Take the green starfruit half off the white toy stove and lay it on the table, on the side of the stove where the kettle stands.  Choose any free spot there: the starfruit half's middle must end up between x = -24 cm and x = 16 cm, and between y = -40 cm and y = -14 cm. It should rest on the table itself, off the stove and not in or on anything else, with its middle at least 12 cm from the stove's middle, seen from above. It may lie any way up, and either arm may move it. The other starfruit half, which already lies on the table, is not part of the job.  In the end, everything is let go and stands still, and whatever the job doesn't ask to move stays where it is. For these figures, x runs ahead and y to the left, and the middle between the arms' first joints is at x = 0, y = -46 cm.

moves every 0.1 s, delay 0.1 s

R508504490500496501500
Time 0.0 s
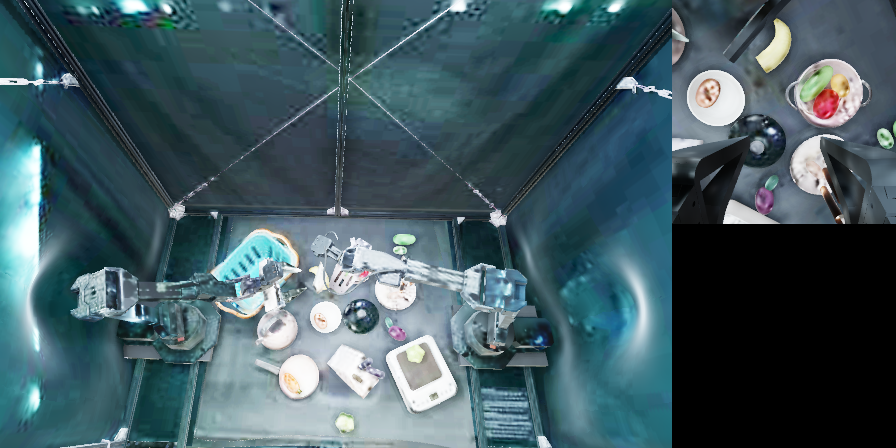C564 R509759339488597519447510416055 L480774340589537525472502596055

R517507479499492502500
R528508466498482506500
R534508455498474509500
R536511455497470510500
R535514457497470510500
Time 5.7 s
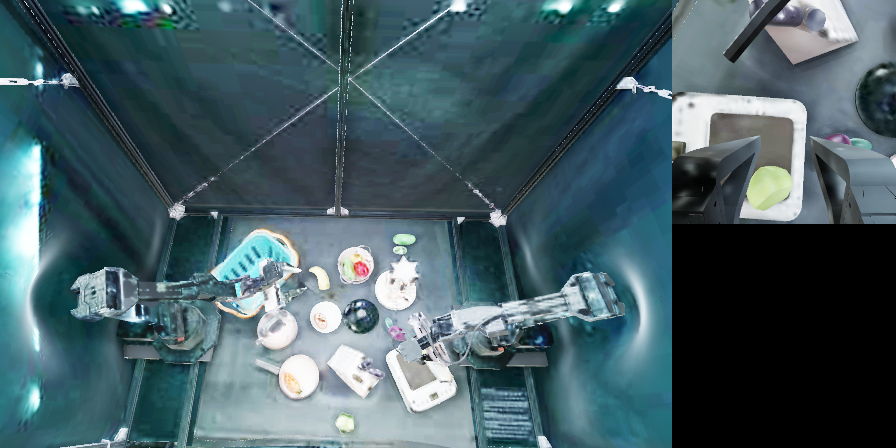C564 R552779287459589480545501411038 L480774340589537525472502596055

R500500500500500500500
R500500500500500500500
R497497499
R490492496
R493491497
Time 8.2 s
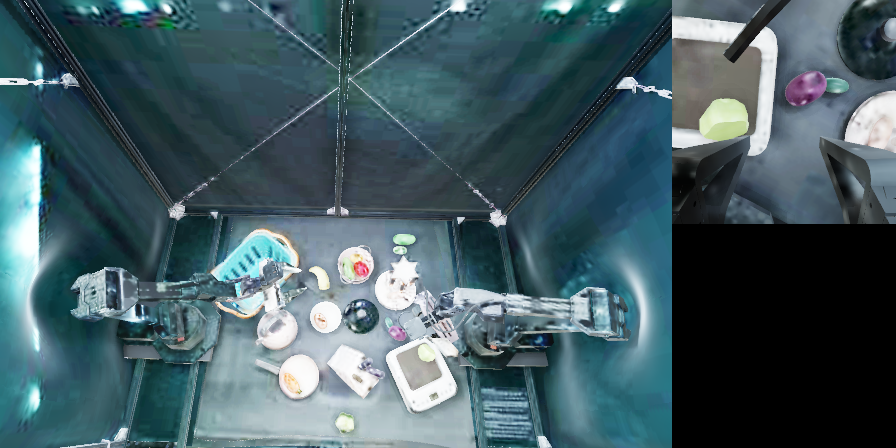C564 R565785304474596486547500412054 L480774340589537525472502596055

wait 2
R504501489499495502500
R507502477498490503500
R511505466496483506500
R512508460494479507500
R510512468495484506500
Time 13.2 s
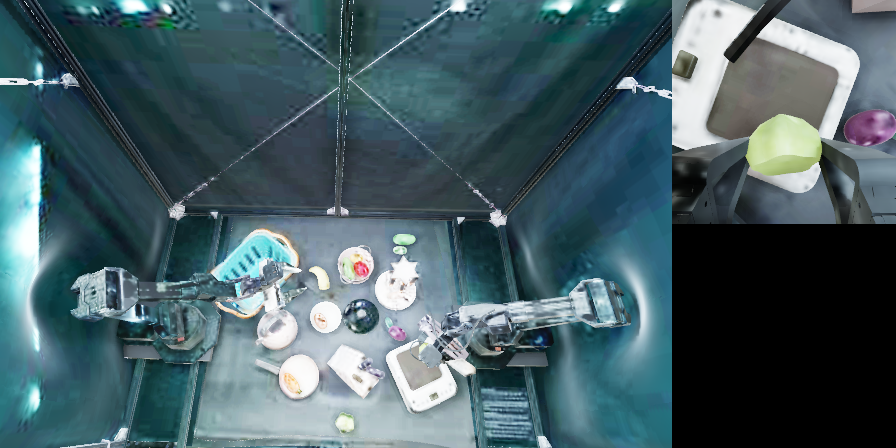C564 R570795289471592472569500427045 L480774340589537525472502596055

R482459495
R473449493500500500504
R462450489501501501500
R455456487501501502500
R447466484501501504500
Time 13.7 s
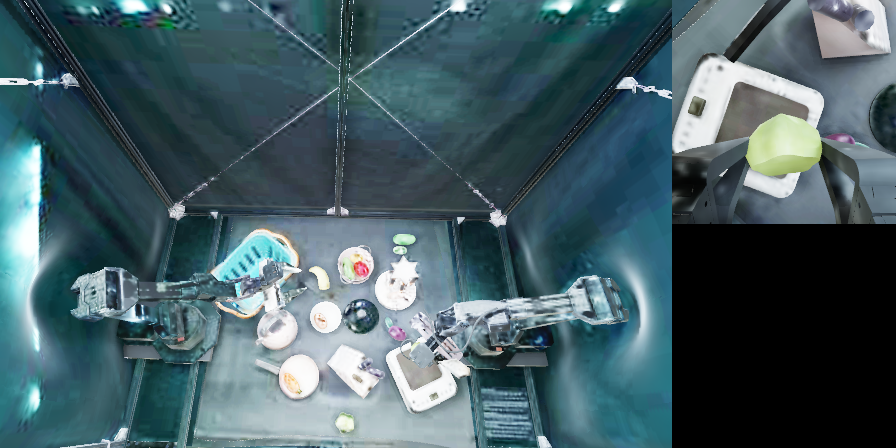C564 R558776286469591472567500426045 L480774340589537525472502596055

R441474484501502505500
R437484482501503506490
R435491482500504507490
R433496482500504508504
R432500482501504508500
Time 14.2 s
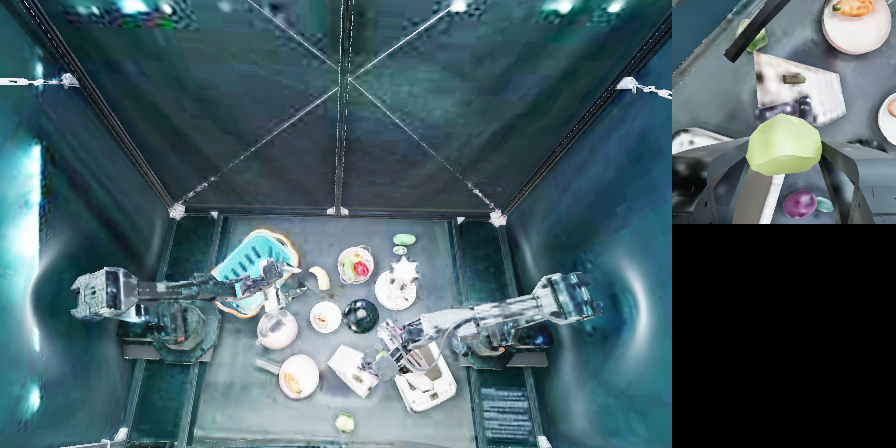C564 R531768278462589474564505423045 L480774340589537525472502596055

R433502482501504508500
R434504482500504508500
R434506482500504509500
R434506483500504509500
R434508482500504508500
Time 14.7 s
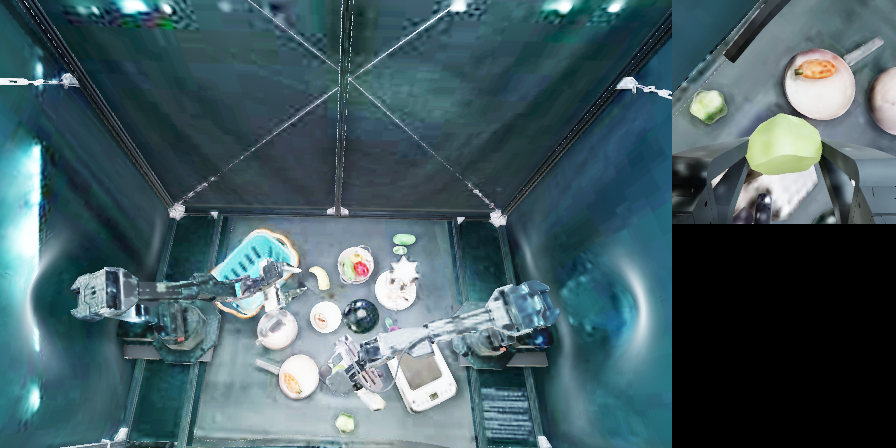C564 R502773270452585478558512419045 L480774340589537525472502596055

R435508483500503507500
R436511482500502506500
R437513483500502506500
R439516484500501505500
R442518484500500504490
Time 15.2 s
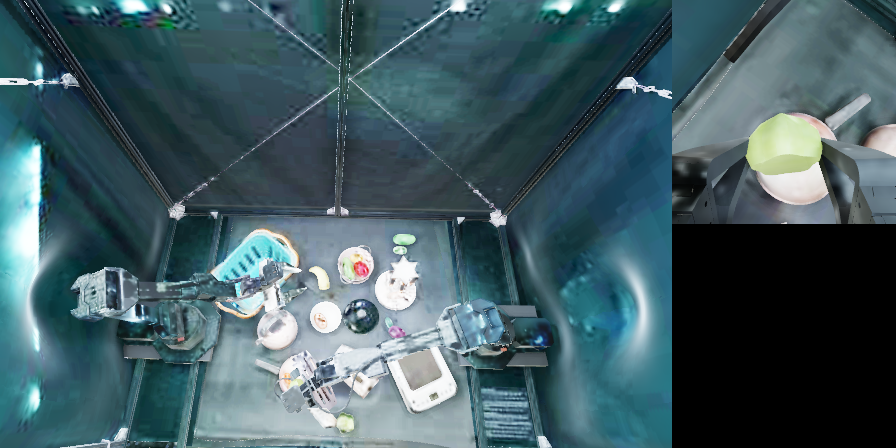C564 R474783263446582480554515417045 L480774340589537525472502596055

R446524486500500503504
R450528486
R460530490
R468529491500500503490
R477520495499501503490
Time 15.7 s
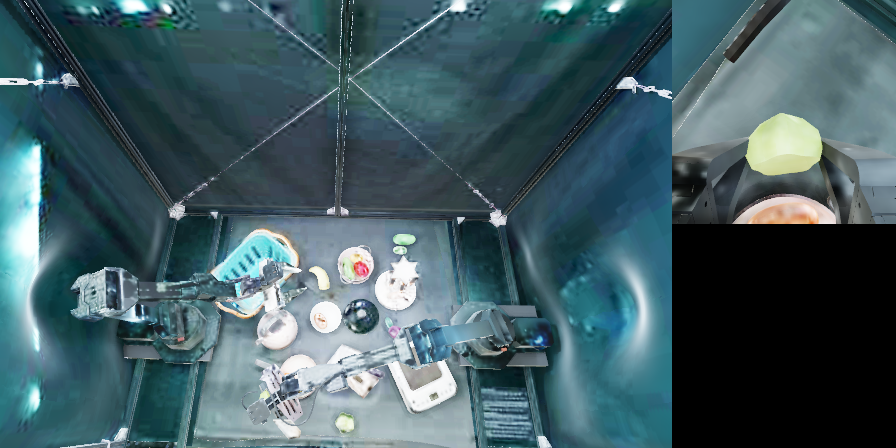C564 R453803257446582481554516417045 L480774340589537525472502596055

R484514496499501503504
R488504498500500503500
R490498498499500504500
R494498499500500503490
R496499501
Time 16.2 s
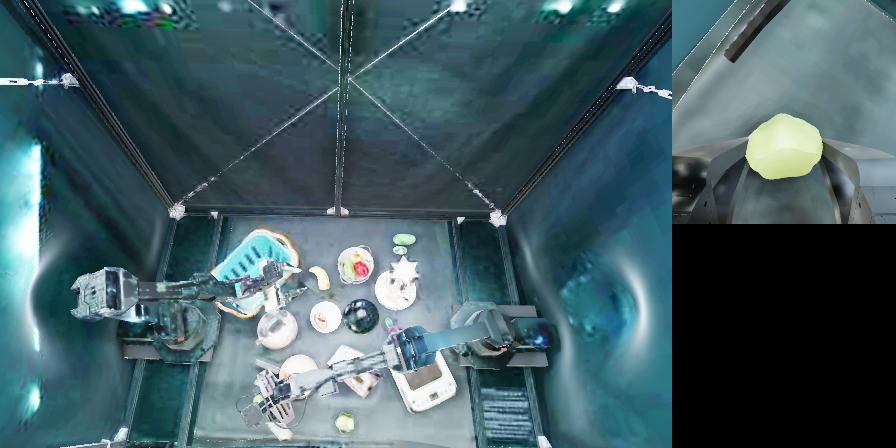C564 R447813256445581480553516417046 L480774340589537525472502596055

R498500502
R499499502500500500504
R501500502
R501498503
R501499503
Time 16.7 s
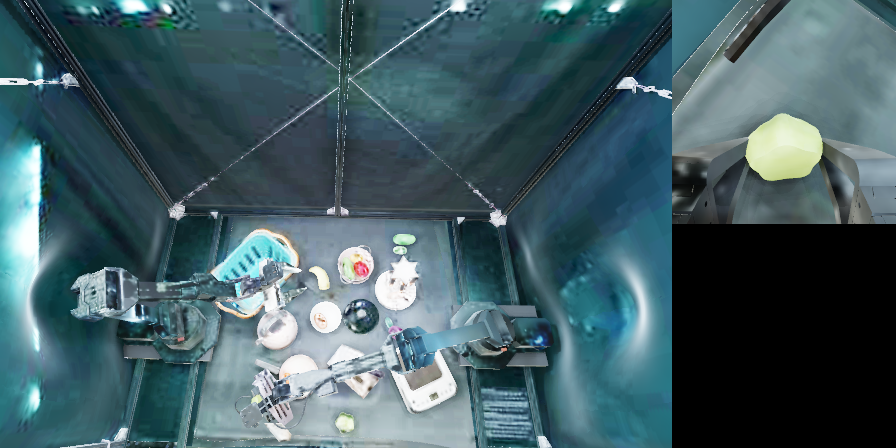C564 R446813255443580480553517417045 L480774340589537525472502596055

R501498503
R502499503
R501498503
R502499503
R501498503
R501499503501500500490
R501498502501500500504
R501498501
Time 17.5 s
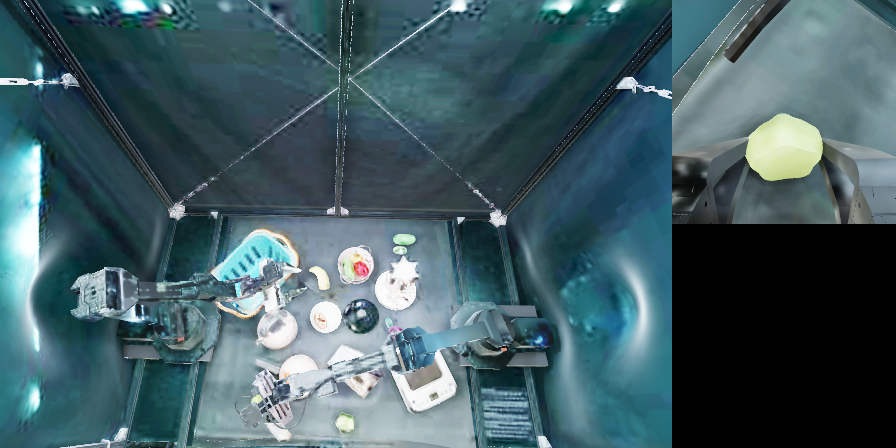C564 R446813255443580480553517417045 L480774340589537525472502596055

R501498501500500500514
R501498501500500500511
R500497501500500500507
R499495499
R500495499
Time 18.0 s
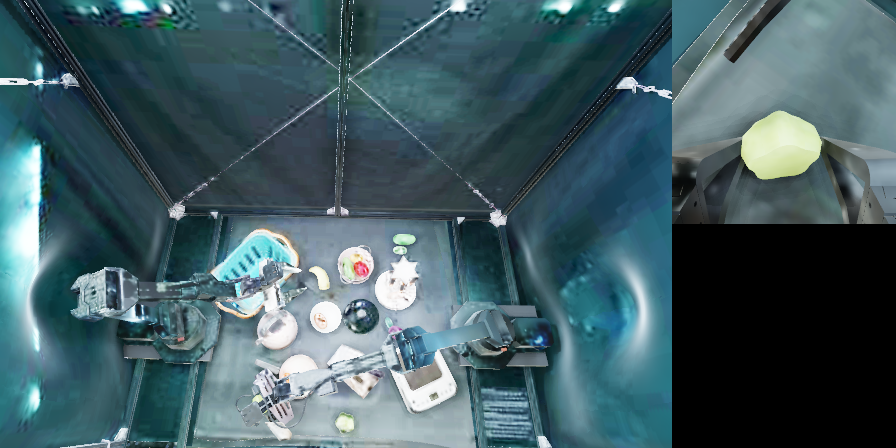C564 R447814256444581480553517417054 L480774340589537525472502596055

R499494499
R502485500
R504474500
R512455501
R519437500499500503500
R528432499499500504500
R534438498499500504500
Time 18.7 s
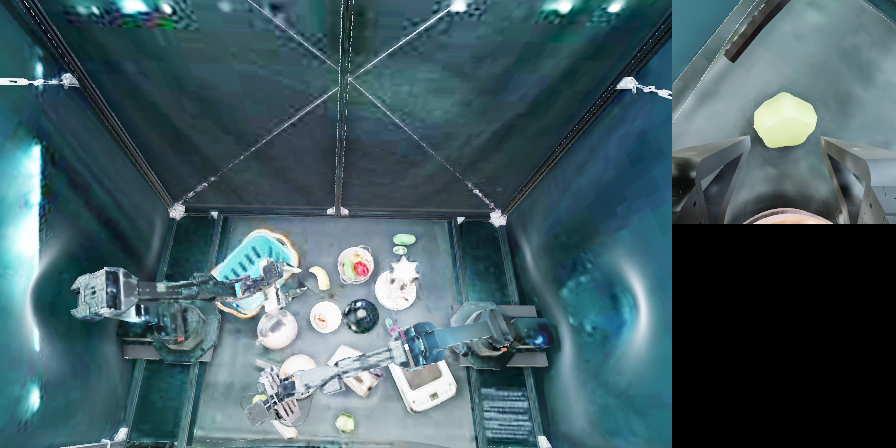C564 R454804257447583481554516417054 L480774340589537525472502596055

R535453497499500504500
R532464498499500504500
R518476498499500503500
R506485498499500503500
R499489499499501503500
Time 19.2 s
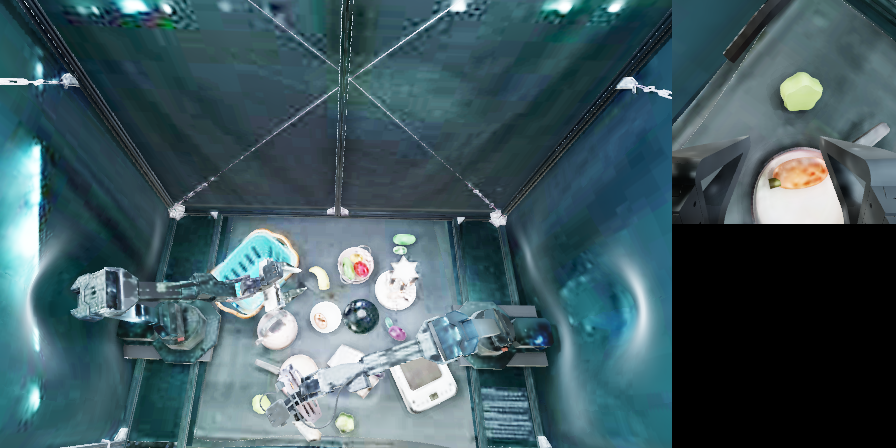C564 R467791257446582481554517418054 L480774340589537525472502596055

R497489498498501503500
R497489497498501502500
R497488497498500503500
R497490498
R497492498
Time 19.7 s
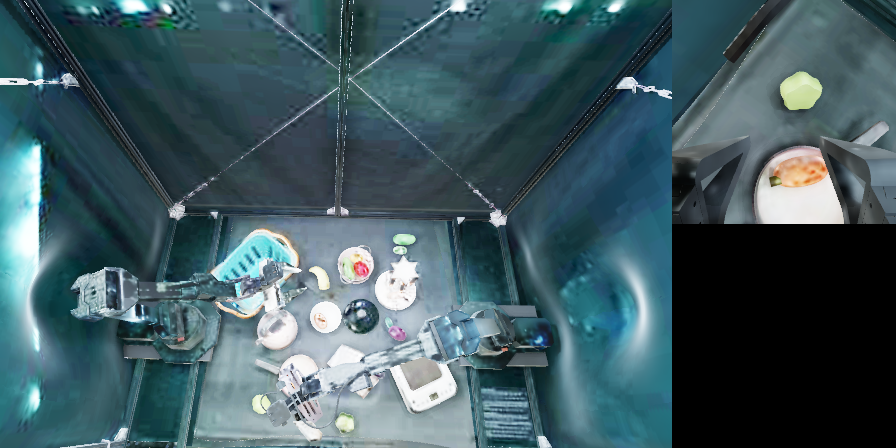C564 R467790257445581481554517417054 L480774340589537525472502596055

R499497499
R499498500
hold
R499498500
hold
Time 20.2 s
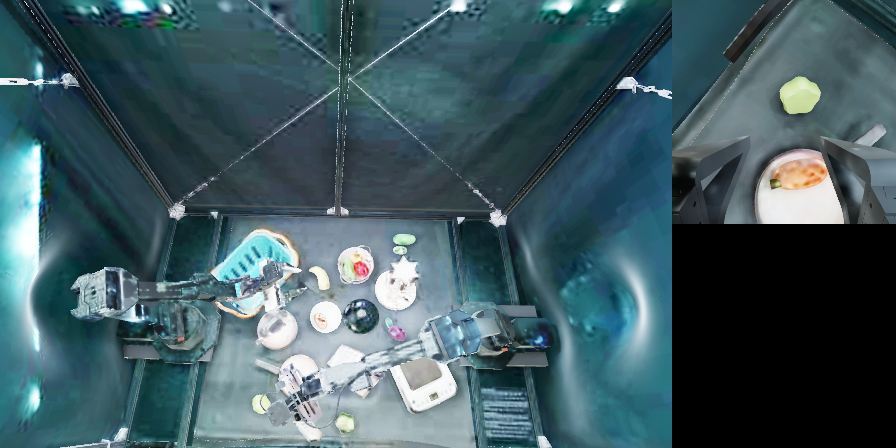C564 R467789256444581480553516417054 L480774340589537525472502596055

hold
hold
hold
hold
hold
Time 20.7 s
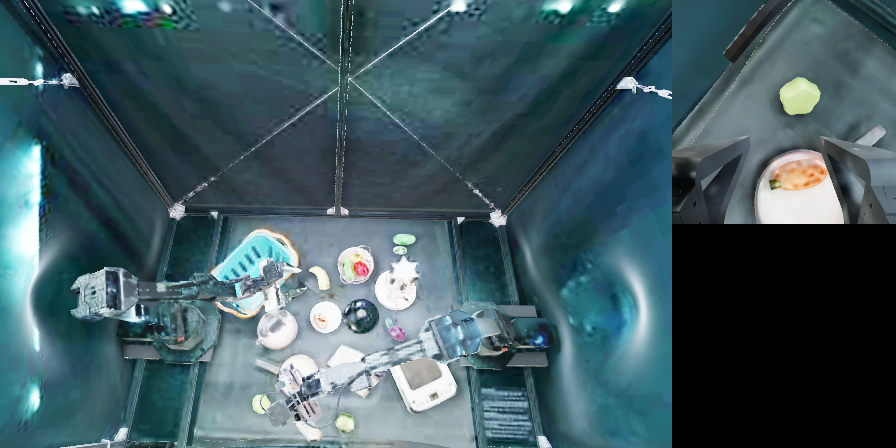C564 R467789256444580480553517417054 L480774340589537525472502596055

hold
hold
hold
hold
hold
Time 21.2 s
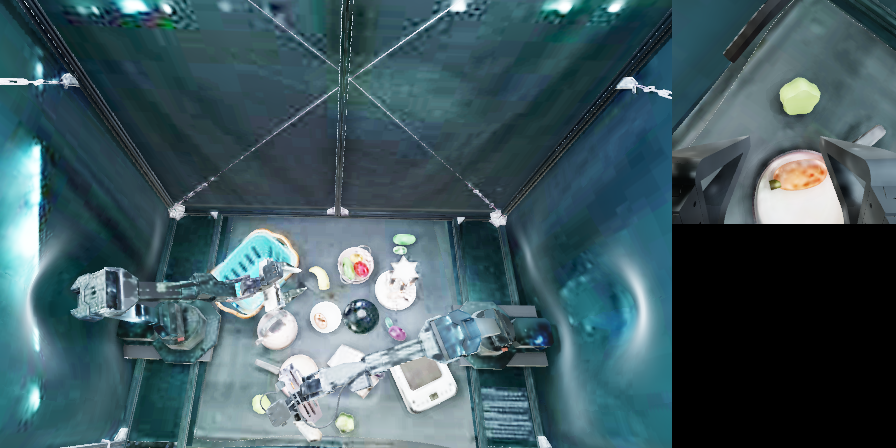C564 R467789256444580480553517417054 L480774340589537525472502596055

done
